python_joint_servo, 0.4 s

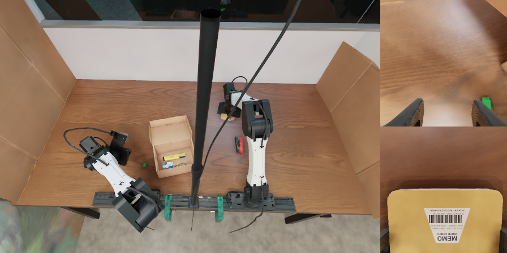R joints 10 132 94 -35 8 21, 494 -196 16, 31 -9 -95, -23 -97 2, 79. L joints 46 51 31 -50 35 57, 185 317 129, 62 -17 -77, -26 -97 1, 39. Camera -198 18 945, 54 1 -84, 2 -100 1
right.servo_j([0.182, 2.307, 1.643, -0.615, 0.138, 0.367])
right.gripper.move(0.079)
left.servo_j([0.800, 0.883, 0.533, -0.874, 0.607, 0.987])
left.gripper.move(0.039)

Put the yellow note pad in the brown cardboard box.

right.servo_j([0.140, 2.241, 1.986, -0.982, 0.110, 0.323])
right.gripper.move(0.064)
left.gripper.move(0.038)
